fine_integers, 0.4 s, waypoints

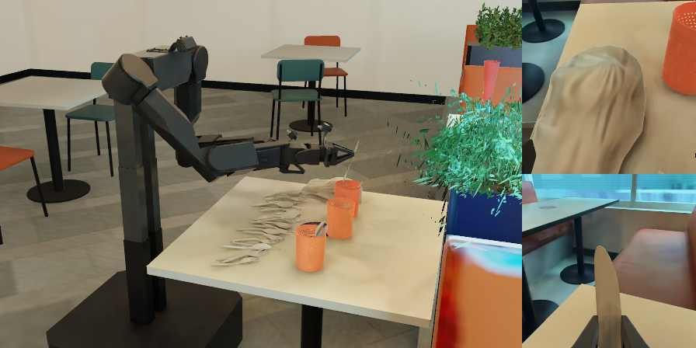R 627 147 218, 92 39 -1, 39 -92 0, 14. L 440 251 117, 92 5 -38, 4 -100 -2, 99. Camera 1003 -1722 833, -33 88 -34, 94 35 0
62660,14701,21832,-20174,-4127,-19916,1364,43963,25059,11682,-25726,-348,-17237,9887

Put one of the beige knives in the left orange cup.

62079,14312,16449,-20509,-4110,-19717,754,43963,25059,11682,-25726,-348,-17237,9887
